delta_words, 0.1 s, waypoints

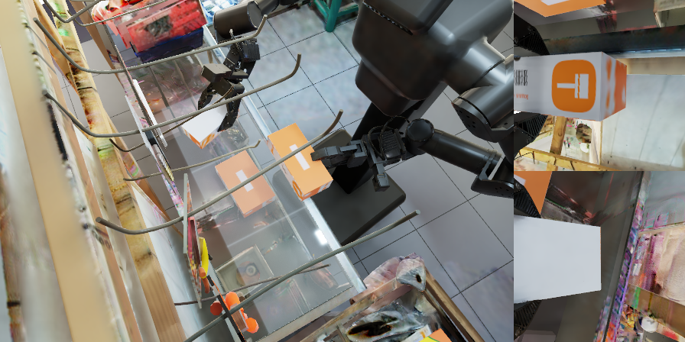R -148 917 560, -46 76 -47, -72 0 70, 82. L 165 916 426, -98 0 -19, 0 -100 -1, 61. Camera 956, 0 92 40, 100 0 0

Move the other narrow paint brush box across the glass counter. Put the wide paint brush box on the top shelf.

R left 2 up 9 near 3 tipnear 1 close 19 L right 60 near 40 tipnear 1 close 19
